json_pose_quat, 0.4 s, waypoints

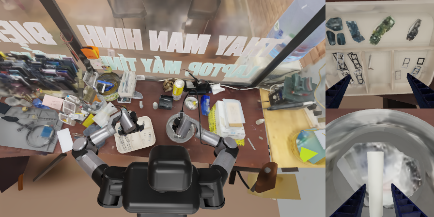R 358 -136 51, 25 0 -97, 0 -100 0, 46. L 307 209 89, -1 0 -100, 28 -96 0, 103. Camera 68 7 1322, 33 -1 -94, 2 -100 1
{"right": {"position": [0.358, -0.136, 0.051], "rotation": [0.000, -0.992, 0.001, -0.126], "gripper": 0.046}, "left": {"position": [0.307, 0.209, 0.089], "rotation": [0.002, -0.990, -0.141, 0.002], "gripper": 0.103}}

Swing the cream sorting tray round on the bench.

{"right": {"position": [0.358, -0.135, 0.120], "rotation": [-0.001, -0.992, 0.001, -0.126]}, "left": {"position": [0.305, 0.212, 0.027]}}
